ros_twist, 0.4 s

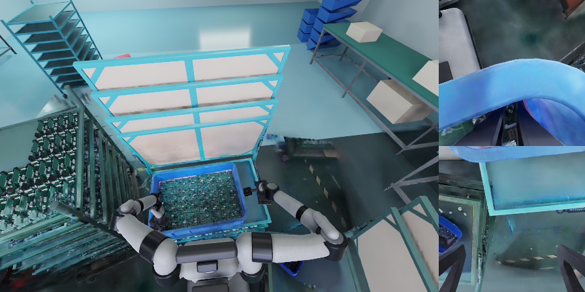R 314 -298 212, 3 -2 -100, 100 0 3, 89. L 215 331 37, -46 22 -86, 31 95 8, 11. Camera -76 -41 1218, 61 -3 -79, -8 -100 -2

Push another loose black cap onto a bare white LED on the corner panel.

right_twist: {linear: {x: 0.000, y: 0.000, z: 0.000}, angular: {x: 0.00, y: 0.00, z: 0.00}}
right_gripper: {position: 0.089}
left_twist: {linear: {x: 0.005, y: 0.001, z: 0.007}, angular: {x: 0.15, y: -0.09, z: 0.01}}
left_gripper: {position: 0.011}
